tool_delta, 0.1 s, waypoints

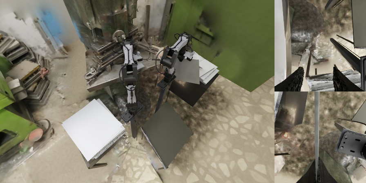R 399 865 879, 18 98 -1, -51 9 -86, 1. L -38 827 751, 17 99 2, 53 -7 -84, 43. Camera 1358, 0 85 53, 100 0 0

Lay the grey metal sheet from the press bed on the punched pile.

R531480500505498530499 L497501502500499499501
